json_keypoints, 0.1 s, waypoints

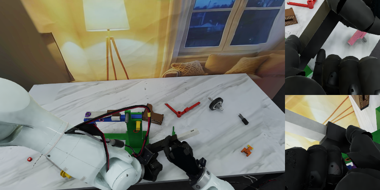R 391 -123 129, 80 40 -45, -25 -46 -85, 27, tips 14 -126 203, 25 -150 200, -1 -111 118, 8 -116 107, 22 -114 97. L 373 -55 93, 94 -30 -17, -31 -51 -80, 40, tips -20 131 201, -8 170 194, -10 125 107, -2 127 93, 8 125 80. Camera 77 -4 704, 72 -1 -70, -4 -100 -2
{"right": {"points": [295.0, -171.5, 182.8, 396.5, -112.2, 149.2, 384.9, -133.7, 109.0], "thumb": [14.3, -126.0, 202.9], "index": [25.3, -149.5, 199.8], "middle": [-0.9, -111.5, 118.3], "ring": [7.6, -115.8, 107.2], "little": [22.1, -113.6, 96.5]}, "left": {"points": [260.4, -18.1, 113.5, 363.3, -70.1, 68.7, 382.2, -39.1, 116.8], "thumb": [-20.4, 130.9, 200.5], "index": [-8.1, 169.8, 194.2], "middle": [-10.5, 125.1, 107.2], "ring": [-1.6, 126.9, 92.6], "little": [8.3, 124.8, 80.4]}}

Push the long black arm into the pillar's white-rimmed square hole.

{"right": {"points": [295.0, -171.3, 183.2, 393.1, -117.9, 138.2, 388.3, -127.1, 121.1], "thumb": [13.5, -125.7, 203.2], "index": [25.0, -150.2, 200.2]}, "left": {"points": [265.9, -21.1, 112.4, 368.9, -73.1, 67.3, 388.0, -41.9, 116.7], "thumb": [-19.9, 131.2, 200.4], "index": [-7.8, 169.3, 194.0]}}
